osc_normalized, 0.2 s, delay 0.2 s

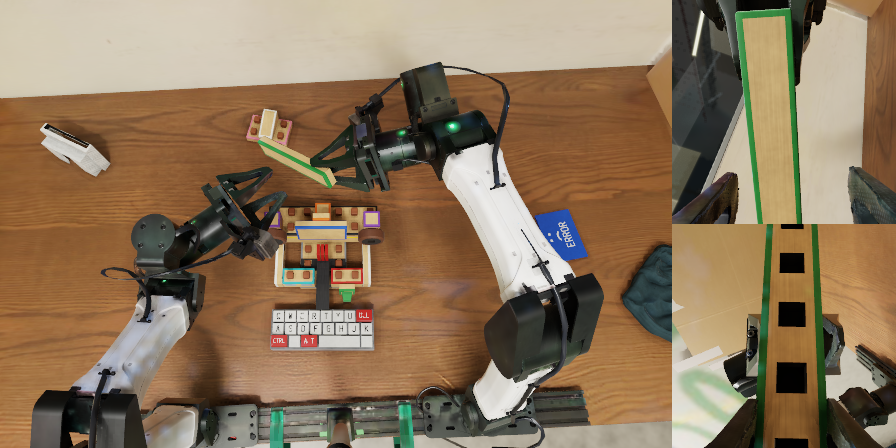R 363 9 316, -8 96 -28, -26 -29 -92, 31. L 355 89 283, 56 -83 6, -27 -25 -93, 55. Camera 48 -5 911, 35 0 -94, -4 -100 -1

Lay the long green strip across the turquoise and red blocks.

[0.000, 0.000, 0.002, 0.000, 0.000, 0.000, 1.00, 0.000, -0.004, -0.004, 0.000, 0.000, 0.000, -0.20]
